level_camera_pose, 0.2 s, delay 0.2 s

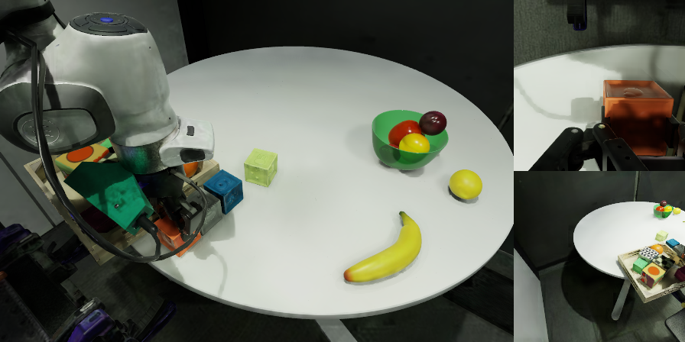R -151 452 340, 0 100 0, -78 0 62, 49. Camera 492, -2 69 73, 100 3 0
R462613335500600500422500562049

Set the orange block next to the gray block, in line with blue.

R462613335500600500422500562080
